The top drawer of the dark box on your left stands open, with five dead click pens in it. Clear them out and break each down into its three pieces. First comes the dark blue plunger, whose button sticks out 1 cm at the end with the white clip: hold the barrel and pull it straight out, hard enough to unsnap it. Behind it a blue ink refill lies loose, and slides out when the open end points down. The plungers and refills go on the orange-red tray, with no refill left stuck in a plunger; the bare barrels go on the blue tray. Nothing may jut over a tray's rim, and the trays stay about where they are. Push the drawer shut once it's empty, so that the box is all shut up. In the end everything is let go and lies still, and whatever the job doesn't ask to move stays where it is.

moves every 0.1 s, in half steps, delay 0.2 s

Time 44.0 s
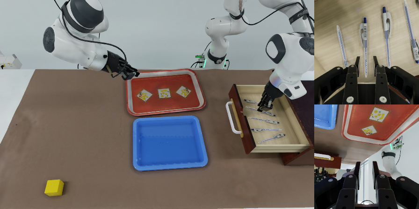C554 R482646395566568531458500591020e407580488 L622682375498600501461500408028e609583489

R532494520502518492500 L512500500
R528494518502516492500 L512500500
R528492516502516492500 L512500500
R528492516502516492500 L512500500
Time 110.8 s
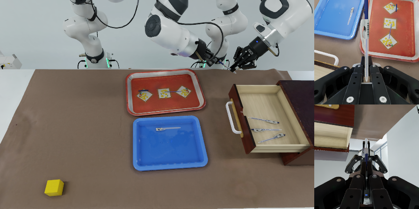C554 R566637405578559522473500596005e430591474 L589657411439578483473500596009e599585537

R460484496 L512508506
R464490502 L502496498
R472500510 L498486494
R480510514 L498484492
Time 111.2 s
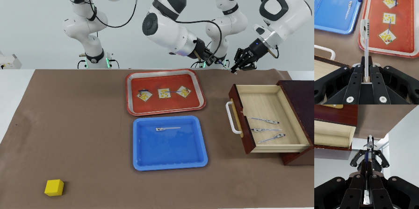C554 R564634403579558520474501597005e429590474 L591660413441579485473498596009e599585537

R488514514 L498484492
R490514512 L498484492
R492514510 L498482492
R492512510 L498482492
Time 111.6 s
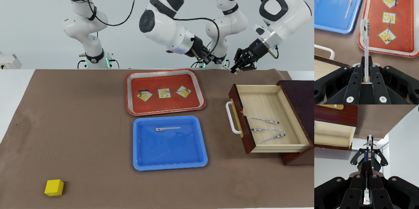C554 R562633403578559520474501597005e428589475 L591661413441579485473498596009e598585537

R492512510 L498482492
R492512510 L498482492
R492512510 L498482492
R492510508 L496484492
R494506506 L496486494
R496502504 L496490496
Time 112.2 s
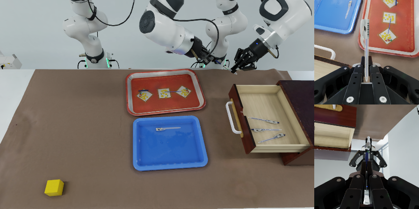C554 R562634403578559521474501597005e428589476 L591660413441579485473499596009e598585537

L496492498
L496492498
L494492498
L494494500
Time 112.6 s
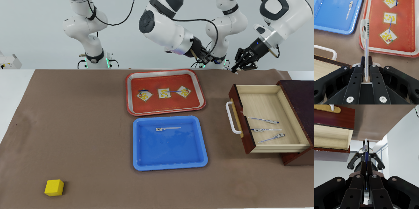C554 R561635404577560521474500596005e427589476 L591659412441579484473500596009e598585537

L494494500
L494496500
L494496500
L494496500
L494496500
L494496500
L494496500
L494496500
L496496500
L498498502
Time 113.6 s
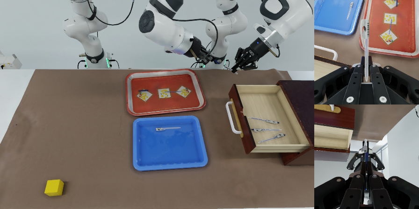C554 R561635404577560521474500596005e427589476 L591659412441579484473500596009e598585537

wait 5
R480516504
R458532508500502500496
R436548514500504498496 L484502502502502496491
R422552522 L472504502502502492491
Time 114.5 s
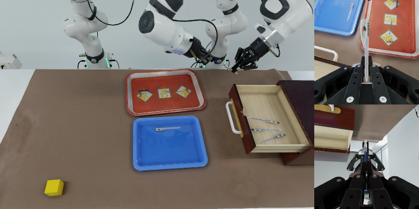C554 R561635404577560521474500596005e427589476 L591658412441579483473500596009e598585537

R412554525498506498496 L458506502504502488491
R410552527498508500496 L444510502506502482491
R412554527496510500496 L434512504508502478491
R414554527496510498496 L428514506508502474491
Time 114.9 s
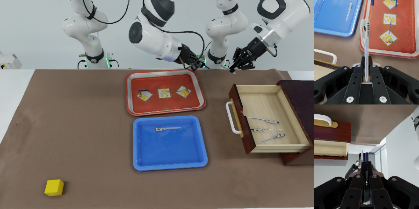C554 R552643405578559522474498596005e423586479 L589658412442580484475501597009e598585537

R414556527496510498496 L432520508510502472491
R414556525496510498496 L438526510510502470491
R414556523494510500496 L444528512510502468491
R414554521494508500496 L448532512508502468491
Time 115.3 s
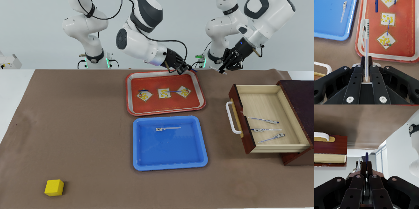C554 R539653409579558521476498597005e418582487 L576661413450586488478501597009e596586539

R416554523494508498496 L452536514508502468491
R416552523494508498496 L452538514508502468491
R416552523496508498496 L456544516508502468491
R418552523496508498496 L458550518508502468491
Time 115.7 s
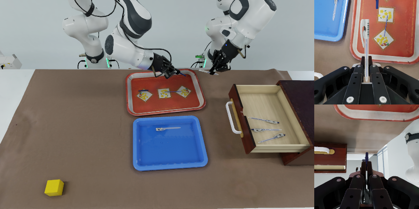C554 R528661412579558519478498598005e415580492 L568665414460591491480501598009e594586539

R418550525496508498496 L460554518508502468491
R418550525496508498496 L462562518508502470491
R418550527496508498496 L464568518508504470491
R418548527496506498496 L466572520508504472491
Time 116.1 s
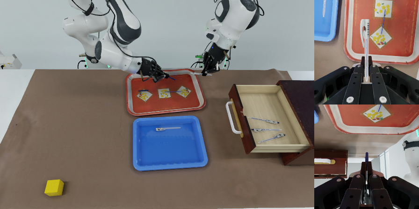C554 R515671414580558516482498598005e412579497 L560671418475597494482501598009e591587540

R420548527498506498496 L466574518508504472491
R420546527498506498496 L464574518508504472491
R422546526498506496496 L464574518508504474491
R422548526498506496496 L464570516510504474491
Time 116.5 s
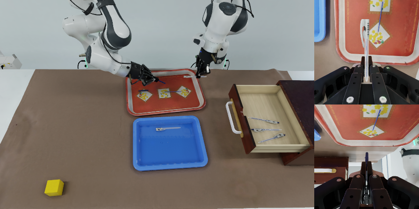C554 R503681417580558513484499599005e409579500 L555679422488599496484502599009e589587539

R424548526496506496496 L468568514508504476491
R426548526496504496496 L468566512508504478491
R436556524496504496496 L472564508508502478491
R446560520498504496496 L476562504508502480491
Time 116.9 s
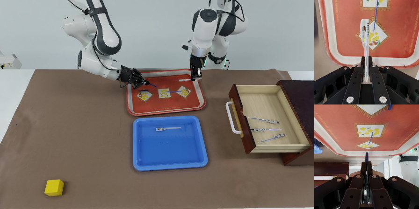C554 R492689419581557512487499599005e408578500 L551687425499600497486503599009e587587537

R458560516 L478556500508502482491
R476542510 L482538494508502488491
R490542504 L482532492506502490491
R500542498 L484530490506502490491
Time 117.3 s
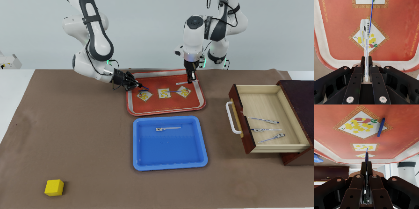C554 R483697423582557510489500599005e407578500 L549695428509600499487503599009e586586532

R502546496 L484530490506500490491
R502546494 L482528492506500492491
R500542492 L480526490506500494491
R500532490 L482520490504500496491
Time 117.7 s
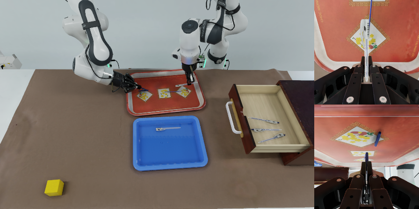C554 R481703424582556510488499599005e408579496 L548700429515599500488502599009e585585528

R502522488 L482520490504502496491
R504514486 L484520490504502494491
R504508484 L484524490504502494491
R504508484 L482526490506500494491
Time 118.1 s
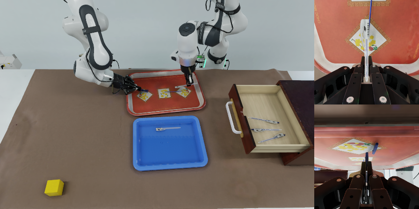C554 R481707425582556511488499599005e409580493 L548702429517599500489502599009e585584525

R504508484 L482524490506500496491
R504508484 L480518490506500498491
R504508484 L480512490
R504508484 L480508490
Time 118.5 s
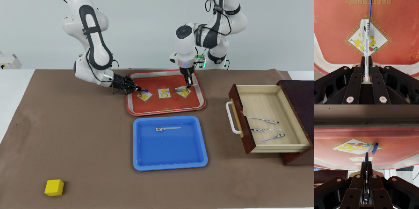C554 R481707425582556511488499599005e409580493 L549704429520598500489502599009e584584523

R502508486 L482506490
R502508488 L482506490
R502508494 L482506490
R502506496 L482506492
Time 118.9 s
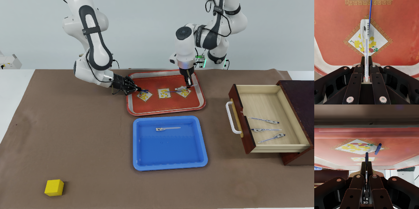C554 R481707424583556510489500599005e409580492 L548705429520598501489502599009e584584522

R502506498 L482506492
R502506498 L482506492
R502506498 L482506492
R502506498 L482506492
R500506500 L484506494
